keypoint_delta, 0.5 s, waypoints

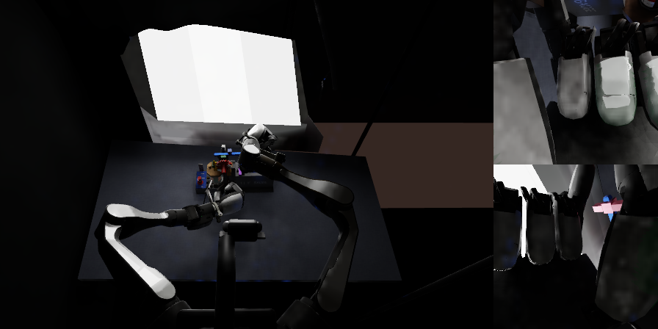R 97 914 675, 26 96 1, 4 0 -100, 25, tips 29 99 70, 32 49 74, 19 75 5, 35 73 -7, 50 72 -24. L -61 1077 628, 1 75 66, 100 -7 6, 10, tips 38 -94 64, 37 -58 67, 19 -76 8, 34 -73 -5, 46 -74 -24. Camera 1137, 1 82 57, 100 -2 0

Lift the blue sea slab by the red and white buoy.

R500500500500500506500500494t500499500i500500500r500500500 L497496500491500500510499501t500500500i500501500m500500500
